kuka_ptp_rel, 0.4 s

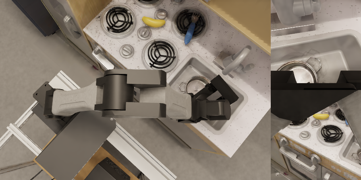R joints -50 135 74 10 -28 -29, 364 -339 23, 71 -12 -69, -18 -98 -1, 26. Camera 96 -237 884, 14 13 -98, 67 -74 0

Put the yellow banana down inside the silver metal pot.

PTP_REL {A1 0.18, A2 0.00, A3 -0.34, A4 0.39, A5 0.11, A6 0.16}
GRIP(26.7)
